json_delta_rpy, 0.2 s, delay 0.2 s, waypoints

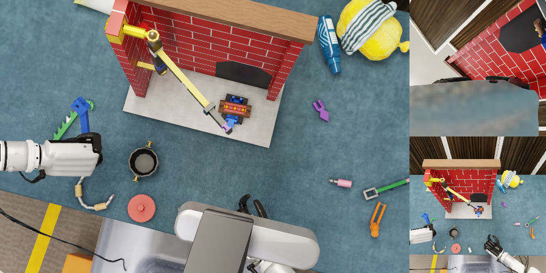R 296 -104 114, 88 9 47, 31 64 -70, 23, tips -13 77 128, -11 123 134, -17 90 80, -35 89 75, -54 94 72. L 335 274 195, 46 5 -89, -14 -98 -13, 15, tips 20 76 128, 23 115 133, 24 86 78, 40 87 71, 58 93 65. Camera 195 -17 1360, 17 4 -98, 21 -98 0

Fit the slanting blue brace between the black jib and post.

{"right": {"position": {"x": 0.2, "y": 0.6, "z": 0.0}, "rotation": {"roll": -0.1, "pitch": -0.1, "yaw": 0.2}, "grip": 0.27, "thumb": {"thumb_x": -0.1, "thumb_y": 1.1, "thumb_z": -0.4}, "index": {"index_x": 0.1, "index_y": -1.1, "index_z": -0.4}, "middle": {"middle_x": 0.0, "middle_y": 0.0, "middle_z": 0.1}, "little": {"little_x": 0.0, "little_y": 0.0, "little_z": -0.1}}, "left": {"position": {"x": 2.9, "y": -60.8, "z": 30.0}, "rotation": {"roll": 19.6, "pitch": -12.0, "yaw": -28.3}, "grip": 0.00, "thumb": {"thumb_x": 0.0, "thumb_y": -0.2, "thumb_z": 0.1}, "index": {"index_x": 0.1, "index_y": 0.9, "index_z": 0.4}, "ring": {"ring_x": 0.0, "ring_y": 0.0, "ring_z": -0.1}}}
